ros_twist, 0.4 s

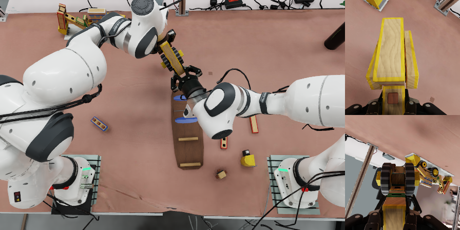R 400 24 307, 86 39 -32, -47 85 -25, 32. L 541 87 254, 28 -12 -95, 47 -85 25, 32. Camera -49 27 1057, 31 3 -95, 0 -100 -3

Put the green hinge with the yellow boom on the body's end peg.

right_twist: {linear: {x: 0.006, y: 0.002, z: -0.002}, angular: {x: 0.00, y: 0.00, z: 0.00}}
right_gripper: {position: 0.000}
left_twist: {linear: {x: 0.000, y: 0.000, z: 0.000}, angular: {x: 0.00, y: 0.00, z: 0.00}}
left_gripper: {position: 0.000}
